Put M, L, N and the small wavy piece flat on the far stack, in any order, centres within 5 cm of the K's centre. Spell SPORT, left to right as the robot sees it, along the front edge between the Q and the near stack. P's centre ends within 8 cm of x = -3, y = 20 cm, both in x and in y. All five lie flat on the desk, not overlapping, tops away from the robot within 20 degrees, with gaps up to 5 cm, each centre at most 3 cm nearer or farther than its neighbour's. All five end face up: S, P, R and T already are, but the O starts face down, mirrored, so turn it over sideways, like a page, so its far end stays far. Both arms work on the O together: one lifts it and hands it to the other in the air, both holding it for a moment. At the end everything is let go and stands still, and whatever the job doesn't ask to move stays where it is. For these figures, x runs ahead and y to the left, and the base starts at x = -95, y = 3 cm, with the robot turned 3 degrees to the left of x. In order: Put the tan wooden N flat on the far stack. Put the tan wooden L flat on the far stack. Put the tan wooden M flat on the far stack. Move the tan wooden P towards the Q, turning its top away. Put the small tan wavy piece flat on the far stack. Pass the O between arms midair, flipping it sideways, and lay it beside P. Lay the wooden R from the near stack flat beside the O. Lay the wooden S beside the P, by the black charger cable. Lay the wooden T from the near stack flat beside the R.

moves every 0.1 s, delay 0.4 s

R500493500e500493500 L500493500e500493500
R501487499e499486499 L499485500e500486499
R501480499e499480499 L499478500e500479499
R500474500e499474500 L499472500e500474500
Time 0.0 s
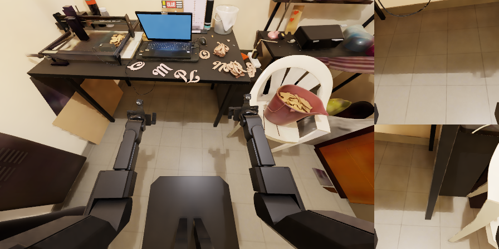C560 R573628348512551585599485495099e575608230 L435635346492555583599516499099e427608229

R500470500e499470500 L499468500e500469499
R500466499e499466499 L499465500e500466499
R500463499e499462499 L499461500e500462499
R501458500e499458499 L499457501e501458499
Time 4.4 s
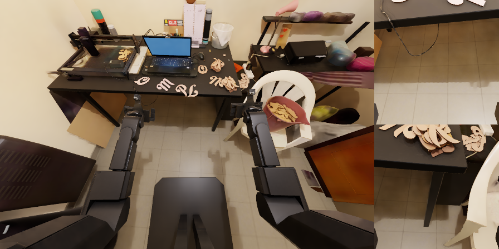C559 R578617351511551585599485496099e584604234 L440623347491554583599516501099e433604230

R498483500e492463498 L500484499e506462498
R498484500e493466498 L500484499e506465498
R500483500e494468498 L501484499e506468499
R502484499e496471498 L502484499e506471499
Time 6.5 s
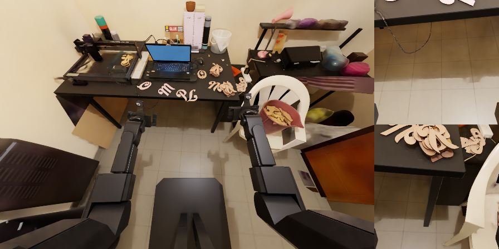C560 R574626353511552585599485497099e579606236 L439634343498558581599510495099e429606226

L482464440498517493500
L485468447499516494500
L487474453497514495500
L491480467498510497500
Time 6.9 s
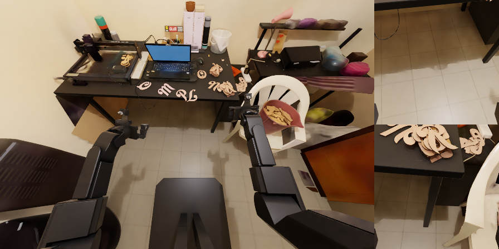C560 R574626354511552585599485497099e579606236 L435625321526560575596492473099e415599208

L493485477500508499500
L498489489500504499500
L497494497
L500493502
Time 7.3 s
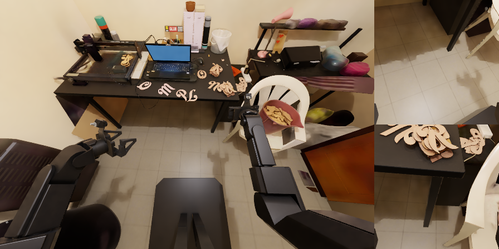C560 R574626353511552585599485497099e579606235 L431615300548559565587478455099e401585193

L500493501
L500494501
L500495501
L500497501
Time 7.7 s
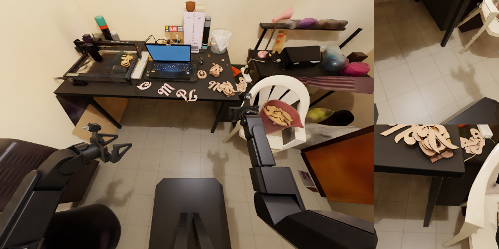C560 R574626353511552585599485497099e579606235 L430613296552559562585477452099e397580189

L500498500
L500498500
hold
hold
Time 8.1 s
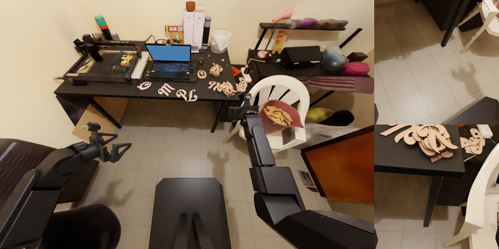C560 R574626353511552585599485497099e580606235 L430612296552559562584478451099e396579190

R501498499e502499499
R505494494502501499500e509497494
R510487488505503499500e518495487
R512479480508502498500e530491480
R512474474509501497500e540486476
R508472467509500498500e545482473
R501472462508498499500e547477471
R496474455506498501500e548473471
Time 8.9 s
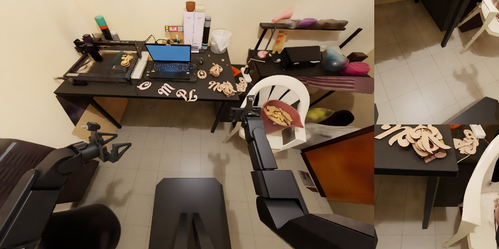C560 R577624350514548586599486491099e583606232 L430612296552559562584478451099e396579190

R492478449504498503500e548468473
R488482445501496504500e548464475
R487487441498496505500e545461478
R489490440495497506500e542459483
